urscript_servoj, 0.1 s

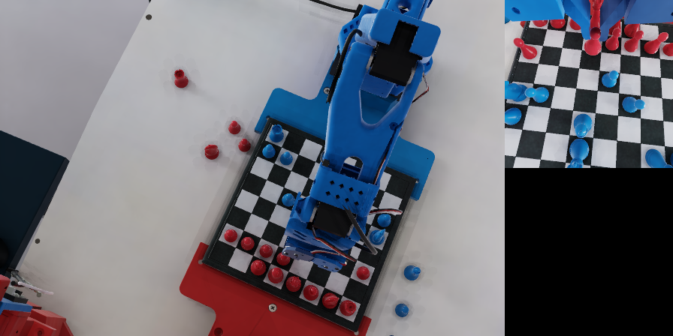R joints -3 26 10 52 94, 224 19 61, 4 1 -100, 6 -100 0, 4. Camera 335 -12 725, -24 -10 -97, -40 92 0
servoj([-0.0487, 0.4534, 0.1781, 0.9129, 1.6487])
rq_move(242)

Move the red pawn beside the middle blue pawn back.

servoj([-0.0420, 0.6150, -0.0459, 0.9993, 1.6483])
rq_move(255)
